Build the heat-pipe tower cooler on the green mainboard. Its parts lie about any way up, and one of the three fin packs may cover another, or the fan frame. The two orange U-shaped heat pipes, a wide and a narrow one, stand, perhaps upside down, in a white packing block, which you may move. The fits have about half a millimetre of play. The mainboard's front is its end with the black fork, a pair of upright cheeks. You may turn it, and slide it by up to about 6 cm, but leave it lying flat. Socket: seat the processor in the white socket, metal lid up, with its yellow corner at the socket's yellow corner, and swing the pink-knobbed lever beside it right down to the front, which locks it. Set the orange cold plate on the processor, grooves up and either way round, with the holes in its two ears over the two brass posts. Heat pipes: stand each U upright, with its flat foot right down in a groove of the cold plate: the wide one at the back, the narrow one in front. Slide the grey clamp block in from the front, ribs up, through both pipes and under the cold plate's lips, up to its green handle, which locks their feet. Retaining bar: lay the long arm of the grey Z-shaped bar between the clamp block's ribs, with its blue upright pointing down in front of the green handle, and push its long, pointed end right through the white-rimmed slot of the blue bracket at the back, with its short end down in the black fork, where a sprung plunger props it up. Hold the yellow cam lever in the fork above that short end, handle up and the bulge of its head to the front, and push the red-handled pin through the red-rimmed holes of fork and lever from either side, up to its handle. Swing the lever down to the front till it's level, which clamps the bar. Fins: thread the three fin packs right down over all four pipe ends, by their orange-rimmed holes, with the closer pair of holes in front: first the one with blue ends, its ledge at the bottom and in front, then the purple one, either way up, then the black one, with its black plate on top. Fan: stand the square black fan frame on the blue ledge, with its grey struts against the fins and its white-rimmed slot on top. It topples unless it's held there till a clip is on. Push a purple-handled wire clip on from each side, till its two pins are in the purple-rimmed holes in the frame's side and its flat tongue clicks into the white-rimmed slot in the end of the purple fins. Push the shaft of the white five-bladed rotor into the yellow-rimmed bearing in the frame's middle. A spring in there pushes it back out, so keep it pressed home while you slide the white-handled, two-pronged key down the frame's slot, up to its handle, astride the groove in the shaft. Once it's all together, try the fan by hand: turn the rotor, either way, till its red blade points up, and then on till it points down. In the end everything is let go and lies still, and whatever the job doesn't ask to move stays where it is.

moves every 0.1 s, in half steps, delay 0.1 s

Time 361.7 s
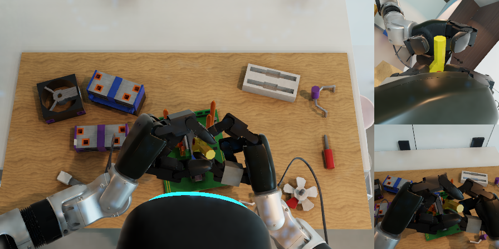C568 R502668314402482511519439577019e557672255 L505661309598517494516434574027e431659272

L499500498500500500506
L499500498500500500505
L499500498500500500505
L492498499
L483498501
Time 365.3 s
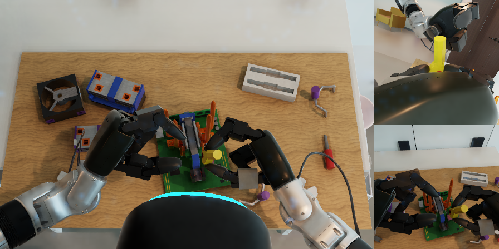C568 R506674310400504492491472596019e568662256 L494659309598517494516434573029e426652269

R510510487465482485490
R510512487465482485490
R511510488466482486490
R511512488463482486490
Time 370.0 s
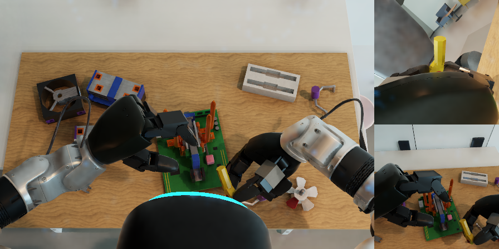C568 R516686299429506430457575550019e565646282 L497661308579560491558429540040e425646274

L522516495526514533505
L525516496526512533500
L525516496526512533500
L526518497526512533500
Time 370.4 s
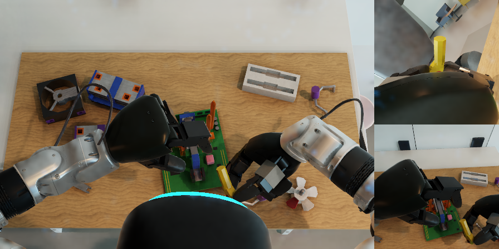C568 R516686299429506430457575550019e565646282 L501663307565576496574437523041e427646278

L526522497526514533500
L526528497522512528500
L523530500517508522500
L518530501512504516500
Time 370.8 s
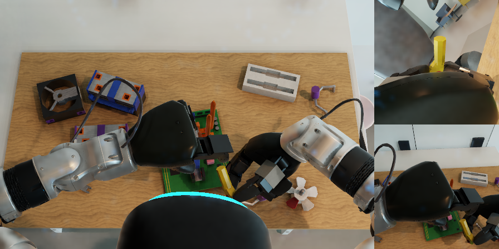C568 R516686299429506430457575550019e565646282 L506667306552586502585448509041e430647282

L517524502510504513500
L512520503507502509500
L509516505505502506500
L507514505
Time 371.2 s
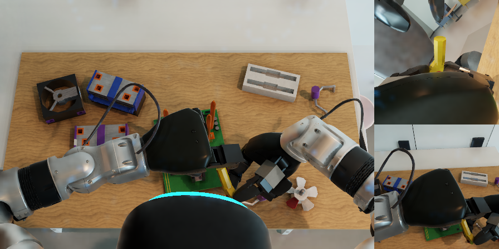C568 R516686299429506430457575550019e565646282 L508671306547588505588453505041e432649284

L508514504
L510512503
L510512503
L507508502
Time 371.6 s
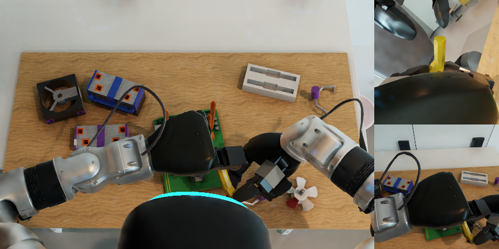C568 R516686299429506430457575550019e565646282 L509673306546589505588454505041e434650284

L504504502
hold
hold
hold
hold
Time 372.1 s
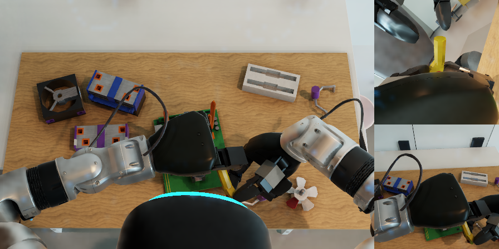C568 R516686299429506430457575550019e565646282 L510674306546589506588454505041e434651285

hold
hold
hold
L503506500
L506512501
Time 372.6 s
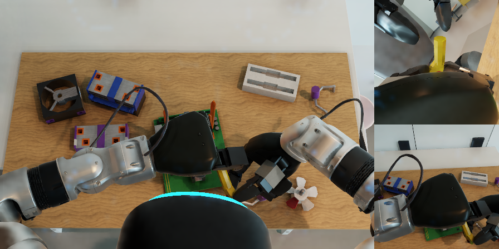C568 R516686299429506430457575550019e565646282 L510674306546589506588454505041e434651285

L504510502
L503510500
L503512500
L504512499
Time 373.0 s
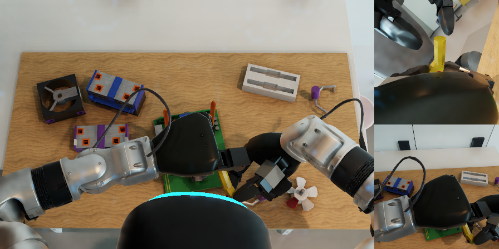C568 R516686299429506430457575550019e565646282 L511676307546588506588453504041e435652285

L504512499
L506514501
L506512501
L500508500498500501460
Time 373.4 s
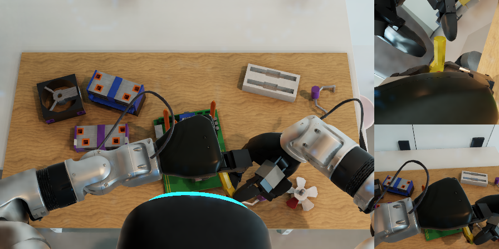C568 R516686299429506430457575550019e565646282 L512678307546588506588453505041e436653285

L499504498498500501460
L499502498498500501471
L500500497499500498487
L502498496499502498492
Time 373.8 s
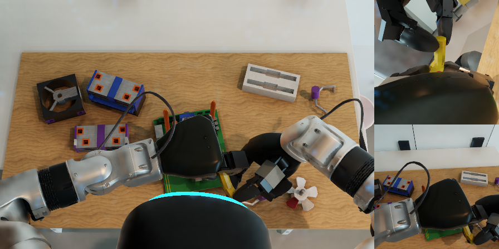C568 R516686298429506430457576550019e565646282 L511679307545589506589455505012e436653285

L503498498499502498492
L503498498499502498492
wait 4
R500500500501500502528
R500500500501500502528
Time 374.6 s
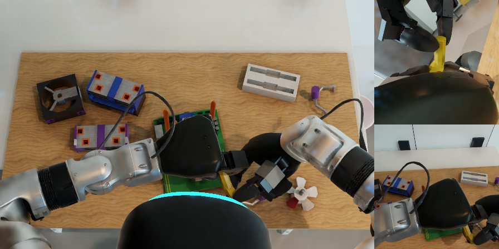C568 R516686298429506430457576550019e565646282 L511679307545589505589454505012e436653285

R500500500500500500520
R503502500499502498514
R503502498497502500510 L497502502
R502500499498500501508 L497502502
